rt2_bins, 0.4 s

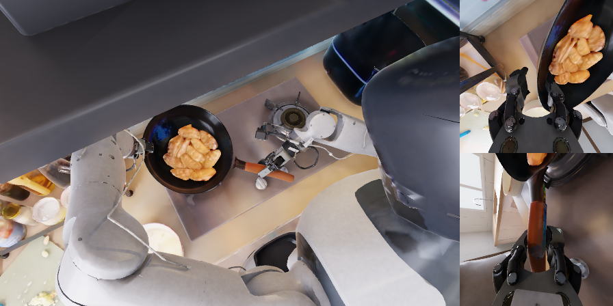R 310 37 90, -7 86 -50, 48 -41 -77, 32. L 532 337 176, 27 -23 -93, -46 -88 9, 33. Camera 86 281 968, 35 -20 -92, -49 -87 0

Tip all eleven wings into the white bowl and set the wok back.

0 128 128 128 128 128 128 255 136 123 130 142 148 113 183
